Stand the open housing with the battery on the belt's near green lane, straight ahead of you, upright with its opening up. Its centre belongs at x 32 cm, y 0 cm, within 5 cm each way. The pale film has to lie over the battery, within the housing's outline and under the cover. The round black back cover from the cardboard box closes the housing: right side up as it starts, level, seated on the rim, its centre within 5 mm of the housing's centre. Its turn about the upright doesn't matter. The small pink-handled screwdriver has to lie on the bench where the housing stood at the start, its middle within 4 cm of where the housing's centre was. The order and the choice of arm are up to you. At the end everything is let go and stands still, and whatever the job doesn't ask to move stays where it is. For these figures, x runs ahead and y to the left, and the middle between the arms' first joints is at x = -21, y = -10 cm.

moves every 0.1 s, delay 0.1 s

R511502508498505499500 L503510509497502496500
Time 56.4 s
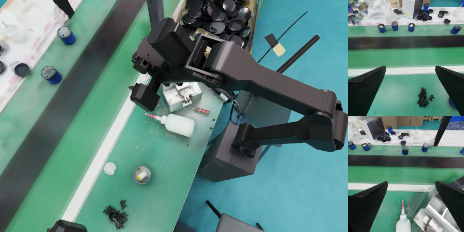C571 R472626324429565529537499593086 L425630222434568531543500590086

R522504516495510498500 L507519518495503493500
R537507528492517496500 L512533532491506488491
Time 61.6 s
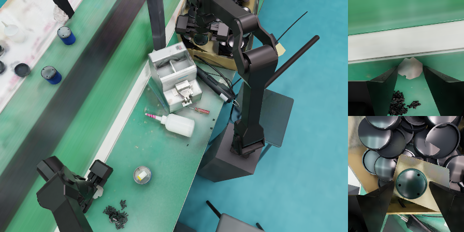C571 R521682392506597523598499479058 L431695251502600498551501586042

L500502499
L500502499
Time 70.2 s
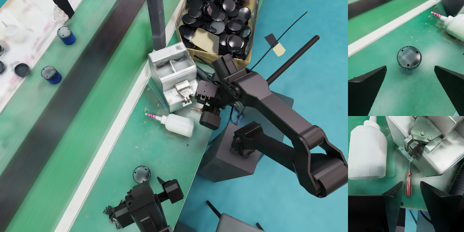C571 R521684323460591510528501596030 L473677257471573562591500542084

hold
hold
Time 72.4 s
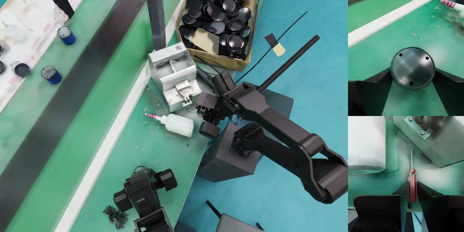C571 R523693316463592512533501594011 L469689265471574561591500542055

R498458488499498496500 L483469501500493500500
R493450484499495497500 L472467501500490500500
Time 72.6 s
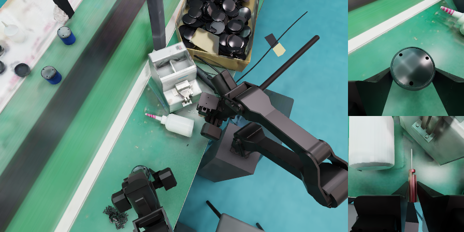C571 R524687315465593511533501594011 L467685265469574560589500545055

R478455475500492500500 L455477501500489500500
R465464466500490501500 L444489502501490501500
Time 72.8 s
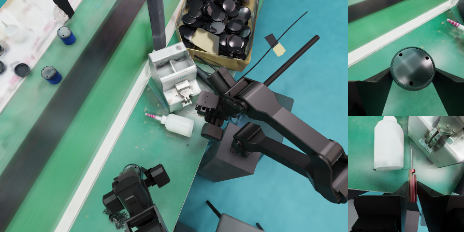C571 R521677311466594509528501596011 L460679265465574558586501551055

R455481458500490502500 L439496502501490500500
R451493455500490502500 L440496503500490500500
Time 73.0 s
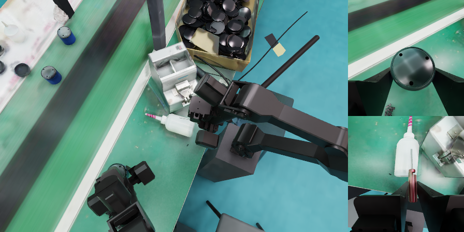C571 R512670301464593506519501598011 L446677266459573555581501559055

R451503453500490501500 L439497503500490500500
R450506454501490502500 L439498503500490500500
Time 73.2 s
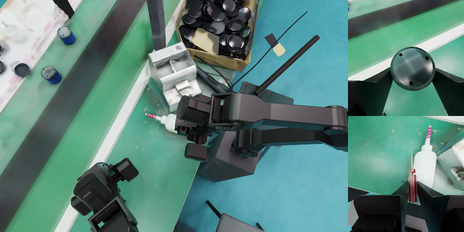C571 R504671294464593504514501599011 L437677266457573552577500564055

R452514455501489502500 L441502502500490500500
R452520456500489502500 L444505503500490501500
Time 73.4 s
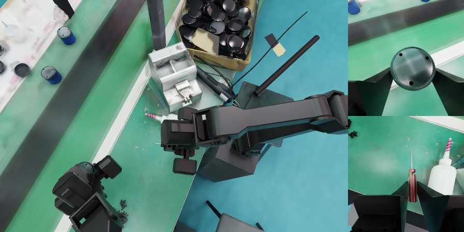C571 R495673284463593502506501600011 L424677266453574549572500569055

R455526459500490502500 L450512502500491500500
R458530462500490501500 L454516502500492500500
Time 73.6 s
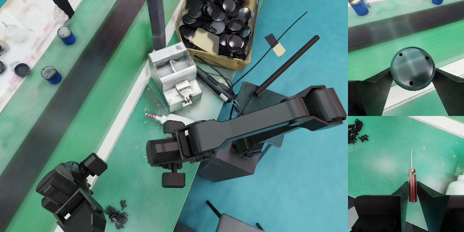C571 R486678275462592499498501600011 L414679267450574546568501573055

R469524472500493501500 L466514501500494500500
R479516481500495501500 L475509501500495501500
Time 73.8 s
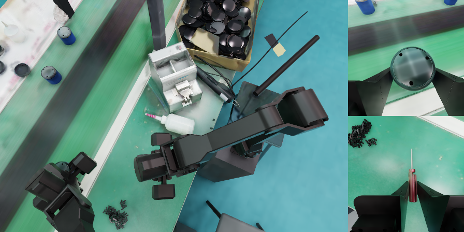C571 R478684268461592496492501600011 L406683267448574543564500577055

R490507491 L488504501
R496502497 L495501500
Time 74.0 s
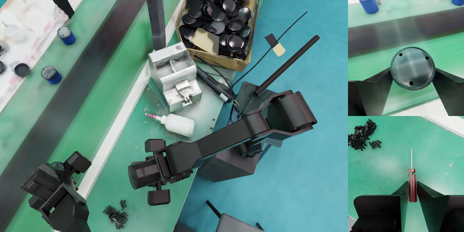C571 R475686265461592495490501599011 L402685267447574541562501578055

hold
hold
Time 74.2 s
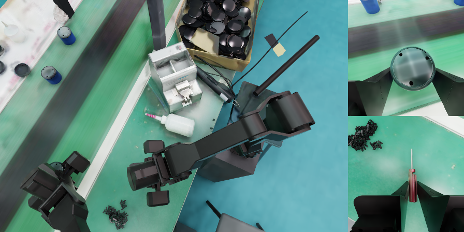C571 R474687265461592495489501599011 L401685267446574541562501579055

R500507500 L497507500
R500515500 L495514500
R501517500 L497516500
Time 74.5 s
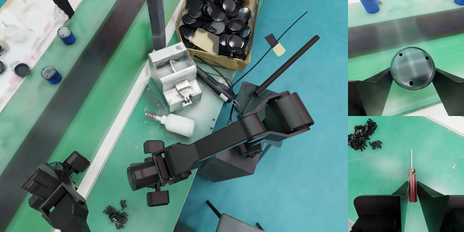C571 R474688265461592495489501599011 L400687267446574541561501579055

R500514500 L499515499
R500510500 L500511500
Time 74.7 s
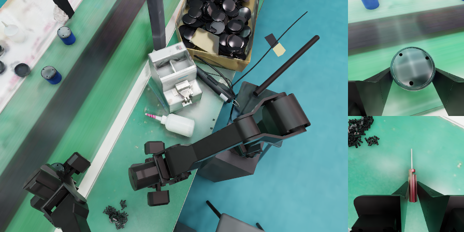C571 R474692265461592495489501599011 L400690267446574541561501579055

R500508500 L500508500
R500504500 L500504500
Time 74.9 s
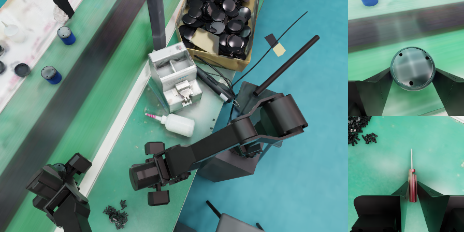C571 R474694265461592495489501599011 L400692267446573541561501579055

L500502500
R500501500500500499523 L500501500500500499527
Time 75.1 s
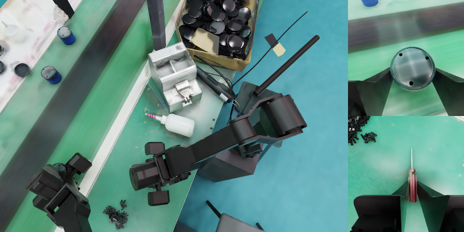C571 R474694265461592495489501599011 L400692267446573541561501579055

R500501500500500499523 L500501500500500499527
R500500500500500500514 L500502499500500500517
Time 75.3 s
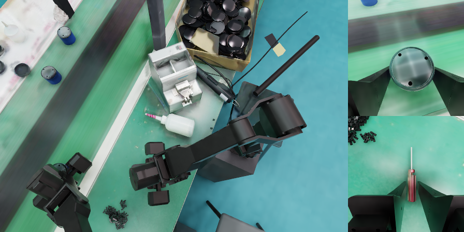C571 R474694265461592495489500599028 L400692267446574541561501579074

hold
hold
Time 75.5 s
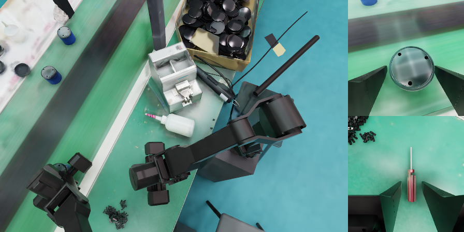C571 R474694265461592495489500599033 L400693267446573541561501579082

hold
hold
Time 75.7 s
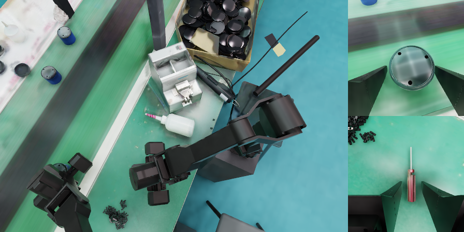C571 R474694265461592495489500599033 L400693267446573541561501579082

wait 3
R501486500 L506490495
R501472500 L512481489
R506457500 L519474484
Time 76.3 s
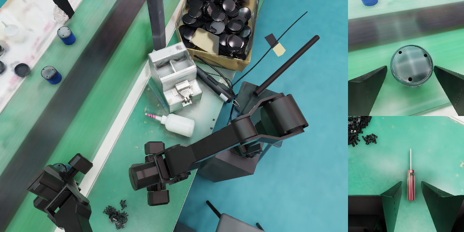C571 R475691265461592495489500599033 L402690266446573541561501579082

R512452501 L522472483
R513459501 L528468479
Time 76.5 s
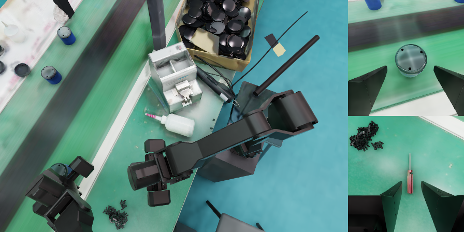C571 R476682265461592495489500599033 L405685262446573541561501579082

R512470501 L531464475
R507485500 L526472479
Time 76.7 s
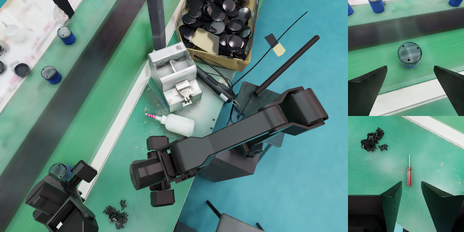C571 R479674265461592495489501599033 L411678258446573541561501579082

R502494500 L519481486
L510490493
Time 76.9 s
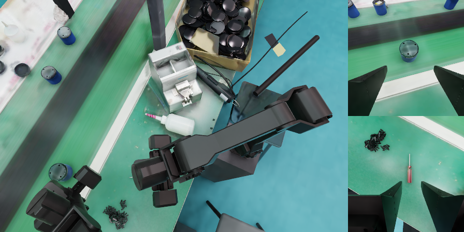C571 R480672265461592495488501599033 L416671254446573541561501579082

L504497498
hold
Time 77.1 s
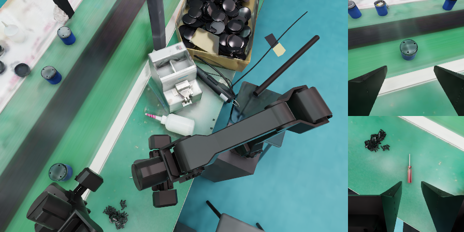C571 R480672265461592495488501599033 L417670253446573541561501579082

hold
hold
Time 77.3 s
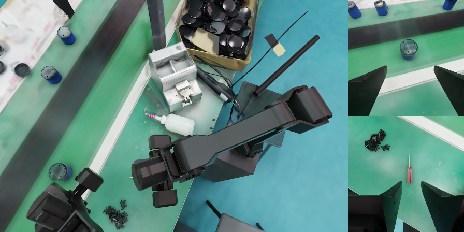C571 R480672265461592495489501599033 L417670253446573541561501579082

hold
hold
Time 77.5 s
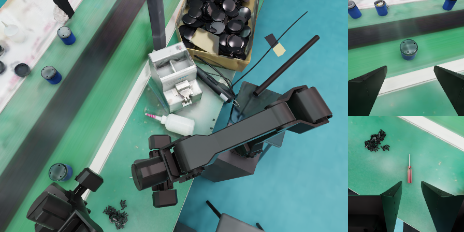C571 R480672265461592495489501599033 L417670253446573541561501579082

hold
hold
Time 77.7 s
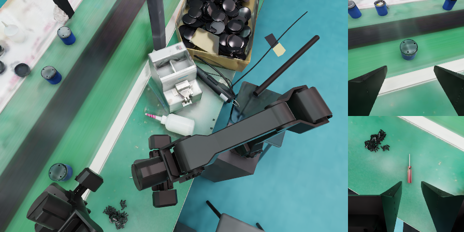C571 R480672265461592495489501599033 L417670253446573541561501579082

hold
hold
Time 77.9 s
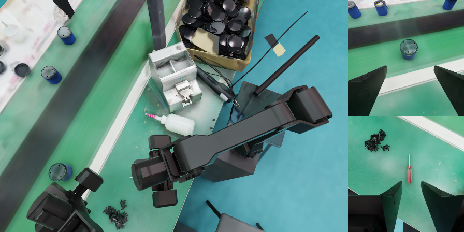C571 R480672265461592495489501599033 L417670253446573541561501579082

hold
hold
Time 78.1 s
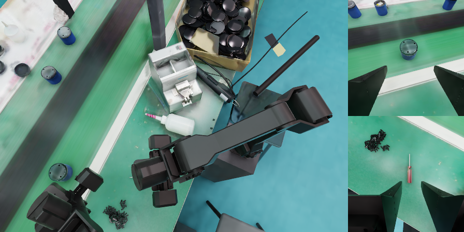C571 R480672265461592495489501599033 L417670253446573541561501579082

hold
hold
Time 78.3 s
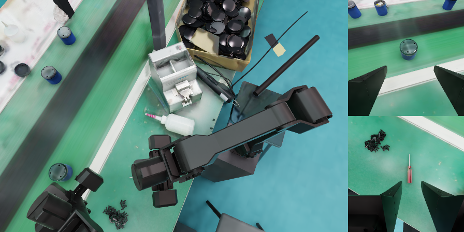C571 R480672265461592495489501599033 L417670253446573541561501579082

done
